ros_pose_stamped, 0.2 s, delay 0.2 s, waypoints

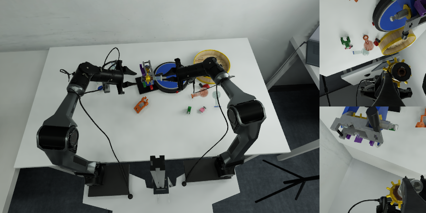R 374 -52 216, 20 82 -53, -92 -2 -39, 14. L 355 93 247, 28 -74 -62, 92 3 38, 39. Camera -144 -4 924, 46 -1 -89, -6 -100 -1
right_pose: {position: {x: 0.3743, y: -0.0518, z: 0.2165}, orientation: {x: -0.685, y: 0.543, z: 0.202, w: 0.441}}
right_gripper: {position: 0.0137}
left_pose: {position: {x: 0.3547, y: 0.0930, z: 0.2473}, orientation: {x: 0.681, y: 0.586, z: -0.151, w: 0.411}}
left_gripper: {position: 0.0386}

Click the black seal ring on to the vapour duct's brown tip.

right_pose: {position: {x: 0.4079, y: -0.0460, z: 0.2191}, orientation: {x: -0.686, y: 0.543, z: 0.204, w: 0.440}}
right_gripper: {position: 0.0000}
left_pose: {position: {x: 0.3558, y: 0.0953, z: 0.2492}, orientation: {x: 0.712, y: 0.545, z: -0.126, w: 0.425}}
left_gripper: {position: 0.0395}
